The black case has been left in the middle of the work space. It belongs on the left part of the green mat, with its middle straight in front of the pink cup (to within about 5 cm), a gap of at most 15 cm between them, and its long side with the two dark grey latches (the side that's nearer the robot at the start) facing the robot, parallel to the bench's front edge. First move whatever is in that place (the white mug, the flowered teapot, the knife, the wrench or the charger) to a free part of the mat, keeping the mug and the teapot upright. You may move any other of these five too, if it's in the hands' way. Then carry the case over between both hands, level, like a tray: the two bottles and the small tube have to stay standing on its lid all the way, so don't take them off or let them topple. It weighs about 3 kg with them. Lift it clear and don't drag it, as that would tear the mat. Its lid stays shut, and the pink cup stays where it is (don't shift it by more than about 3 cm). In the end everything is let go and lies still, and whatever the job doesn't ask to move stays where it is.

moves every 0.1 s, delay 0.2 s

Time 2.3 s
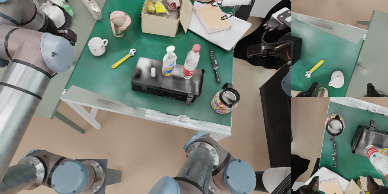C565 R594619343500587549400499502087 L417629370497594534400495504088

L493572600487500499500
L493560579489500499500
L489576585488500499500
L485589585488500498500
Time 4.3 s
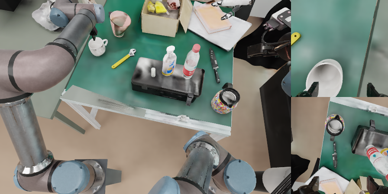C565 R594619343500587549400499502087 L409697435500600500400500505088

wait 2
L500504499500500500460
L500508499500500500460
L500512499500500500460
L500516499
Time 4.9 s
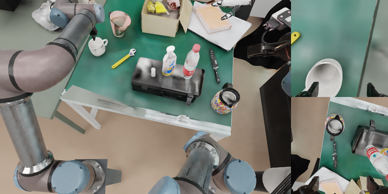C565 R594619343500587549400499502087 L409698435500600500400500505087

L500516499499500500467
L500515499499500500482
L500514499499500500492
L500513499500500500492
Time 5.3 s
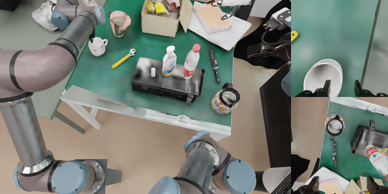C565 R594619343500587549400499502087 L409701435500600500400500505047

L500512499
L500511499
L500510499
L500509499
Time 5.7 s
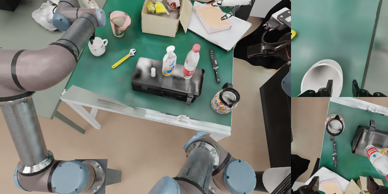C565 R594619343500587549400499502087 L409703435500600500400500505039

L500508498
L500507498
L500507498
L500506499
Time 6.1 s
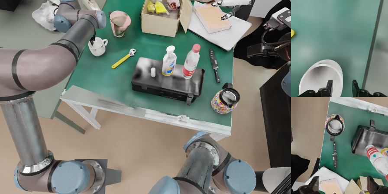C565 R594619343500587549400499502087 L409705435500600500400500505039

L500506499
L500506499
L500506499
L500506499
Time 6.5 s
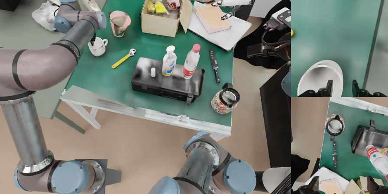C565 R594619343500587549400499502087 L409707435500600500400500505039

L500505499
L500505499
L500505499
L500505499
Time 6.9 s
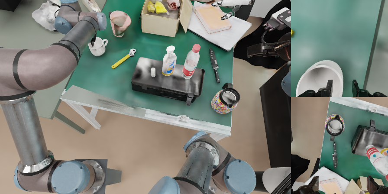C565 R594619343500587549400499502087 L409708435500600500400500505039

L500505499
L500505499
L500504499
L500503499
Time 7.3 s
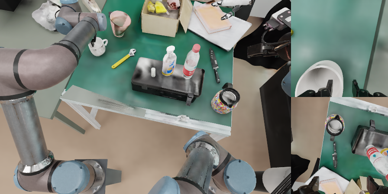C565 R594619343500587549400499502087 L409709435500600500400500505039

L500502499
L500501498
L500501498
hold
hold
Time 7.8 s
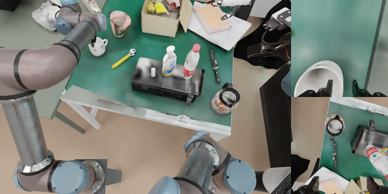C565 R594619343500587549400499502087 L409709435500600500400500505039

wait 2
L501498501
L501498501
L501498501500500500461
L501499501500500500461
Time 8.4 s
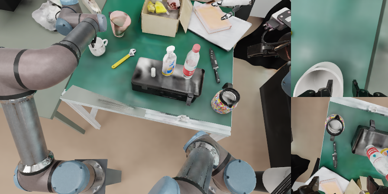C565 R594619343500587549400499502087 L409710434500600500400500505039

L500499501500500500461
hold
L500500500500500500476
L500501500500500500491
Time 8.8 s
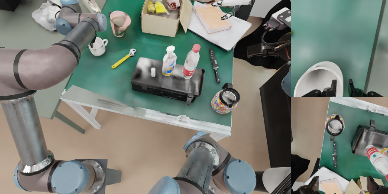C565 R594619343500587549400499502087 L409709435500600500400500505017

L500501500500500500492
L500501500500500500492
L500501500500500500492
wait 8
L500495499
L500489499
L500483499
L500479499
L500480501
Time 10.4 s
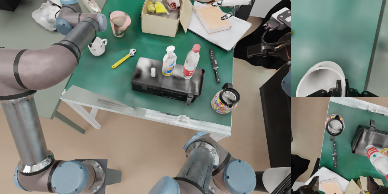C565 R594619343500587549400499502087 L409709435500600500400500505008

L500484501
L500489501
L500492501
L500494501
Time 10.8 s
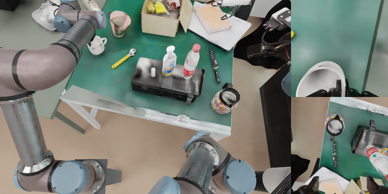C565 R594619343500587549400499502087 L409706434500600499400500505008

L500497501
hold
hold
hold
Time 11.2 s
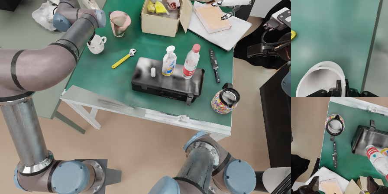C565 R594619343500587549400499502087 L409704435500600500400500505008

hold
hold
hold
hold
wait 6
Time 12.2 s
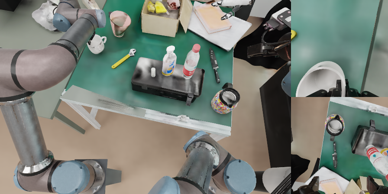C565 R594619343500587549400499502087 L409704435500600500400500505008

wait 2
L500499503500499500492
L501499511500494500492
L502498522500487500492
L503497536500478500492
L503498547500470500492
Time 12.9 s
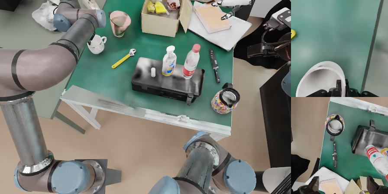C565 R594619343500587549400499502087 L409704435500600500400500504008

L504499555500463500492
L505500560500458500492
L505502560500456500492
L505503557500455500492
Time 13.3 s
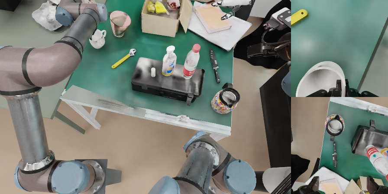C565 R594619343500587549400499502087 L410704446500600500402500481008

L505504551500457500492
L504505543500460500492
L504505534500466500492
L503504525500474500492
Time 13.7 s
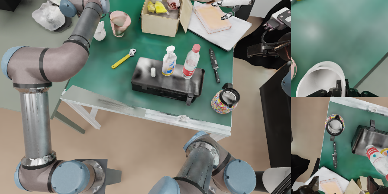C565 R594619343500587549400499502087 L411705459500600500415500447008

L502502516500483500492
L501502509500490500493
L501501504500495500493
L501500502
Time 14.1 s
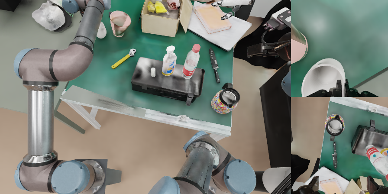C565 R594619343500587549400499502087 L412706466500600500430500429007

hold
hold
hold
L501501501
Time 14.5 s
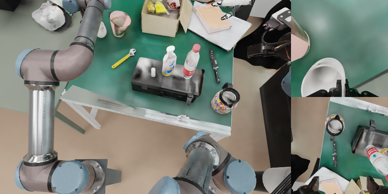C565 R594619343500587549400499502087 L412706467500600500432500427007

L501503501
L500504500
L500505500
L500505500
L500500500
hold
L500495500
L500495500
L500495500500500500540
L500496499500500500540
L500491498500500500540
L500486497500500500540
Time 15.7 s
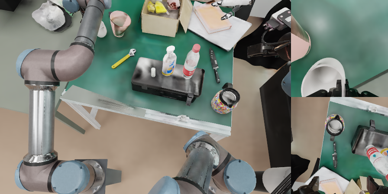C565 R594619343500587549400499502087 L412705467500600500432500427007

L500480496500500500527
L499475496500500500513
L499473496
L499475496
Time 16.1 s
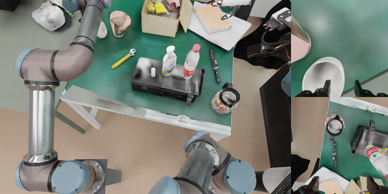C565 R594619343500587549400499502087 L412704466500600499432500427047

L499480497
L499485498
L499490499
L499493499
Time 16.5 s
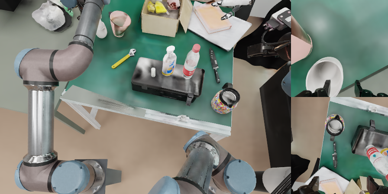C565 R594619343500587549400499502087 L412699466500600499432499427048

L499495499
L499495499
L499496499
L499498499
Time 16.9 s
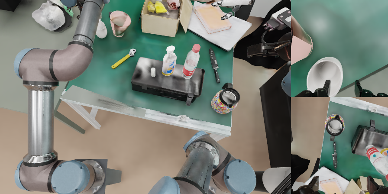C565 R594619343500587549400499502087 L412697465500600499432499427048

hold
hold
hold
hold
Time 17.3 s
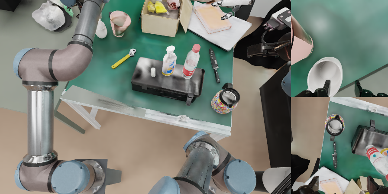C565 R594619343500587549400499502087 L412696465500600500432500427048

L501501500500501500500
L507502499500505500500
L515504498500510500500
L525505495501517500500
L536507492501524500500
L545510487501531500500
L552512482500537500500
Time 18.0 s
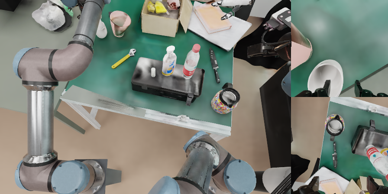C565 R594619343500587549400499502087 L415697464500600499427500432048

L559514477500543500500
L563516471500547500500
L566517465500551500500
L567519460500553500500
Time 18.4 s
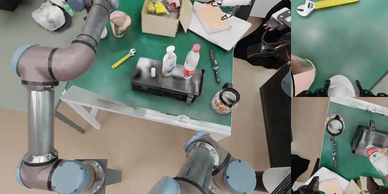C565 R594619343500587549400499502087 L426700460500600500410500456048

L566520454501554500500
L564520450501554500500
L560520446501554500500
L555520445500552500500
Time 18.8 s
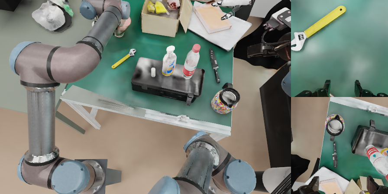C565 R594619343500587549400499502087 L441705450500600500400500497048

L550519444500550500500
L544518446500546500500
L537516450500541500500
L531514455500535500500
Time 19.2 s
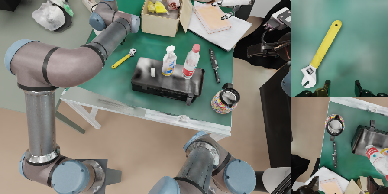C565 R594619343500587549400499502087 L454709437500600500408500540048

L524511463500528500500
L517508473500521500500
L511505483500513500500
L507503490500508500500
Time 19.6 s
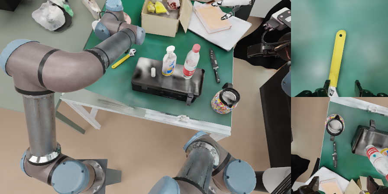C565 R594619343500587549400499502087 L462713426500600499424501566048

L504501495501504500500
L503500498
L502500499
hold
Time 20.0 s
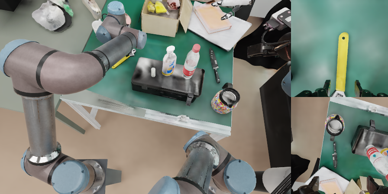C565 R594619343500587549400499502087 L463714422500600499430501572048

hold
hold
hold
hold
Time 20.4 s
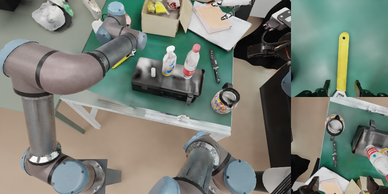C565 R594619343500587549400499502087 L464714422500600500431500572048

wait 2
L500505501
L500509501
L500513501
L500516500
L500517499
L500516499
L500515499
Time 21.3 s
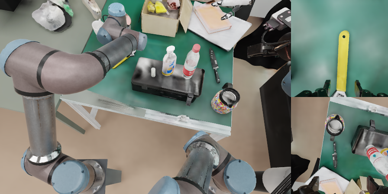C565 R594619343500587549400499502087 L464716422500600501431500572048

L500514500499501500500
L500513500
L500512500
L500511500
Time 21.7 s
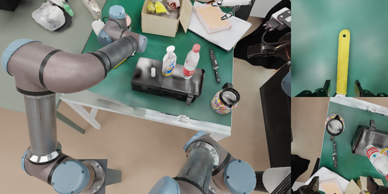C565 R594619343500587549400499502087 L464719422500600500431500572048

L500510500
L500509500
L499509499
L499508499
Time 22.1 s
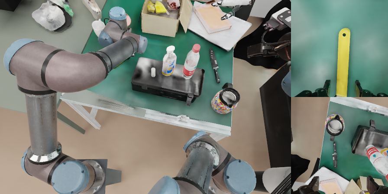C565 R594619343500587549400499502087 L464721423500600500431500573048

L499508499
L499507499
L499507499
L499507499
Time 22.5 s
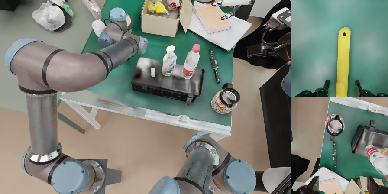C565 R594619343500587549400499502087 L464722423500600500432500573048

L499507499
L500507499
L500507499
L500507499
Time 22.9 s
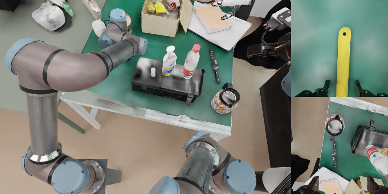C565 R594619343500587549400499502087 L464723423500600500432500573048

L500507499
L499507499
L499506499
L499505499
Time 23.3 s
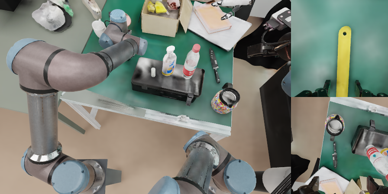C565 R594619343500587549400499502087 L464724423500600500432500573048

L499504500
L500503500
L500502500
L500501500
